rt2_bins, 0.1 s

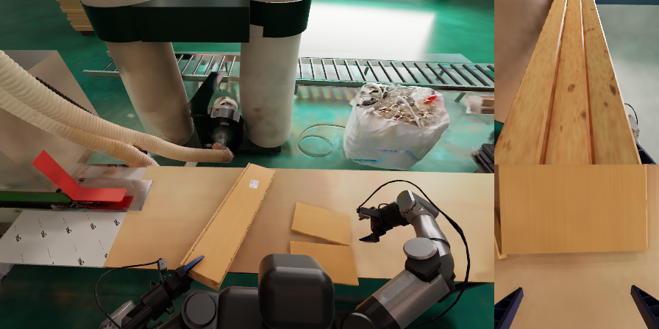R 415 -451 53, 9 33 -94, 96 -27 0, 102. L 204 257 156, 74 -64 -20, 19 -8 98, 55. Camera -48 62 1046, 65 4 -76, 4 -100 -1

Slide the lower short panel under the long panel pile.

0 128 128 128 128 128 128 0 128 128 128 128 128 128 219
